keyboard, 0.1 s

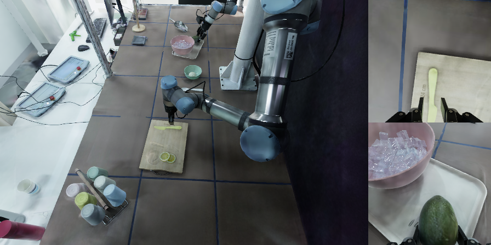R 119 972 1580, -48 87 -12, -23 0 97, 62. L -73 915 646, -1 100 1, 1 1 -100, 33. Camera 1010, 0 82 57, 100 0 0

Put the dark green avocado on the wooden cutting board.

R> r21 s1 x40 L> r4 w10 i1 e3 j1 z8
